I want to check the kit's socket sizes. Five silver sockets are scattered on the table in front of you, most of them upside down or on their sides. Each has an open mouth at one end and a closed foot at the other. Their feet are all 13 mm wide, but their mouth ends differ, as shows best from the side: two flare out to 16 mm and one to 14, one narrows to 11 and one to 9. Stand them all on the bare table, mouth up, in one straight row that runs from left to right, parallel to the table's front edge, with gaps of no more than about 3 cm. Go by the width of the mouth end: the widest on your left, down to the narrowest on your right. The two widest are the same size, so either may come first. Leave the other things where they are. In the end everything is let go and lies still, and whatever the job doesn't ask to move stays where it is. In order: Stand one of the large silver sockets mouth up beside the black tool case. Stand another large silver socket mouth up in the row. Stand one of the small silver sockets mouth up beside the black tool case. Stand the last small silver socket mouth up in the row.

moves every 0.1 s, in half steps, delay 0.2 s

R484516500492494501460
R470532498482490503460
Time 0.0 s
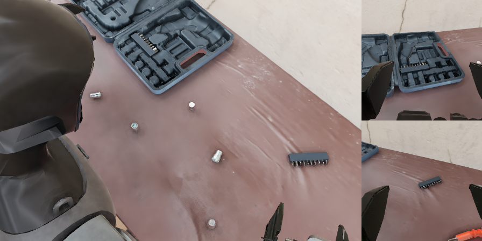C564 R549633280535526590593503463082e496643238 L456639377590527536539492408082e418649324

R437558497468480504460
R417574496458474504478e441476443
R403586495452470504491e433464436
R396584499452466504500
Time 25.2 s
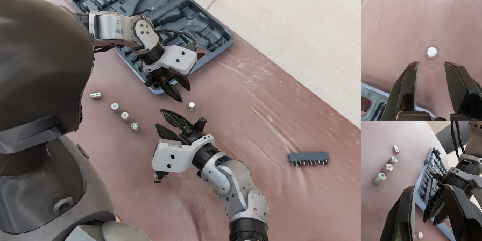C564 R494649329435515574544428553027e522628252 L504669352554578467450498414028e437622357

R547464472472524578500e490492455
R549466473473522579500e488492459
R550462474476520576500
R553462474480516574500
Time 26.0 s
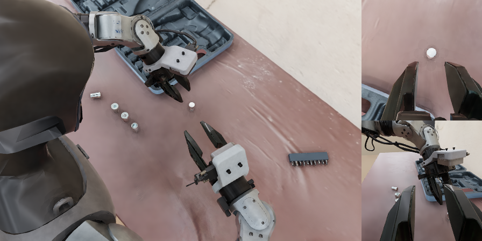C564 R508639319450492586586504551027e521623240 L504669352554578467449498414028e437622357

R554470470494506570500
R554470470496504567500
R557472469497504566500
R554474470501502561500e487506484
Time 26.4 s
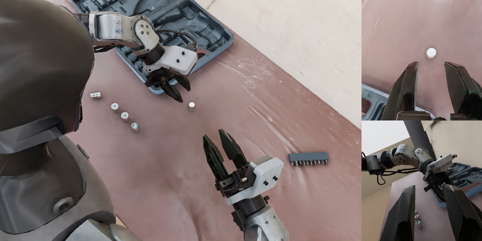C564 R517634313459476588575546547027e520620236 L504669352554578467449498414028e437622357

R550478471504502558500e483514486
R540480476505502544500
R533480483507502529500
R519490490504502517500
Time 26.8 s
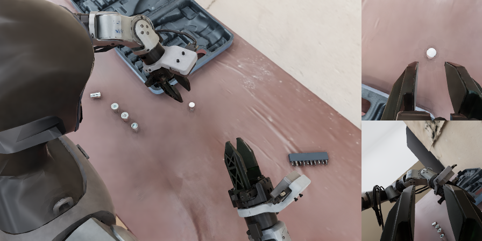C564 R524630309469463588555568548027e519621235 L504669352554578467449499414028e437622357

R514496493501504508500
R508498496
R508498496
R505498497
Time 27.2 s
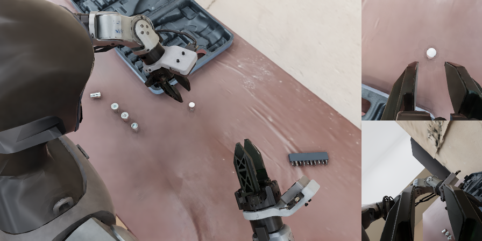C564 R525629308471460587550571549027e519621235 L504669352554578467449499414028e437622357

R507500495e494506495
R505500497e495506496
hold
hold
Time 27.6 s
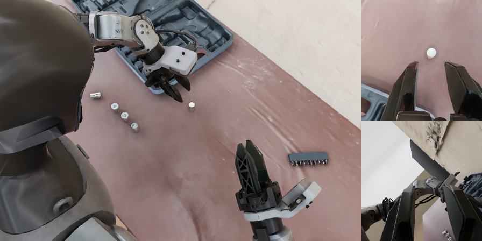C564 R526628308474459587550571549027e518621234 L504669352554578467449499414028e437622357

hold
hold
hold
hold
hold
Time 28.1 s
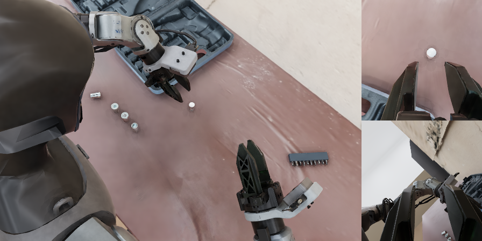C564 R527629308473460587551571549027e518621234 L504669352554578467449499414028e437622357

hold
L508516494
L517532488501502498500
L518540491
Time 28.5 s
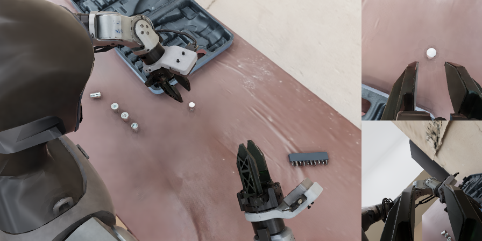C564 R527629307473460588551571548027e518621234 L504669352553578467449498414028e437623357

L514540496
L508530499
L506522499
L499514502
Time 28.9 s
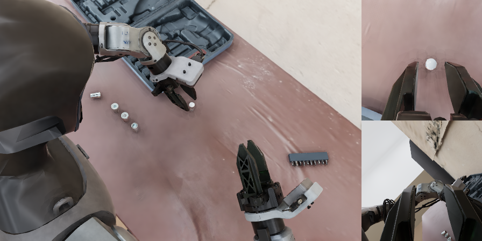C564 R527629307473460587551571548027e518622234 L508674349554577466448499415028e440626356

L499508502
L496506502
L496506502
L497504500
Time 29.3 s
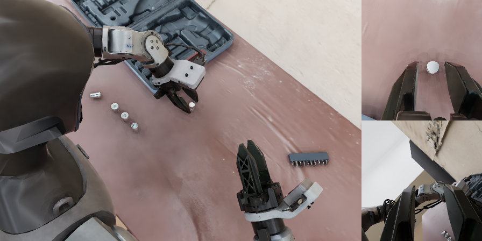C564 R527629307473460587551571548027e518622234 L509676349554577467448499414028e441627355

L497504500
L497504500
hold
hold
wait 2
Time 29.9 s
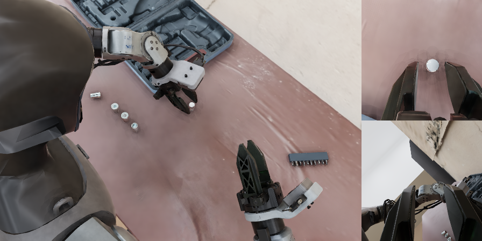C564 R527629307473460587551571548027e518622234 L508677349554578467448499414028e441627355

R496500505503500497510 L500500500500500500473
R492500509504500495510 L500500500500500500473
R483498520508500491506 L500500500500500500486
R477498528510500488500 L500498500500500500489
R468498536512498486500e482548519 L500488500500500500489
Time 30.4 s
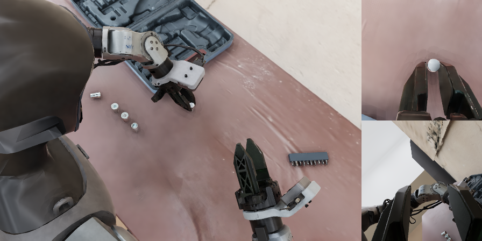C564 R526629309473459587552570549036e517623235 L508677349554578467448499414012e441627355

R465500539513498485500e479550525 L500478500500500500489
R467496540513500482500 L500454500490498494490
R468496541511500481500 L500434497480498486490
R467498540513500482500 L496416489460496467490
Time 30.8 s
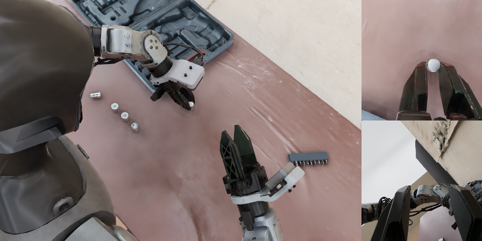C564 R520629316469454583556562555037e515631239 L508674350554578467448500414012e439626356

R461500540514498483500 L493406481445496454490
R461502540514500483500 L492392478432494441490
R461502540514500483500 L493382481430494434490
R462502536513500485500 L487382484430492434490
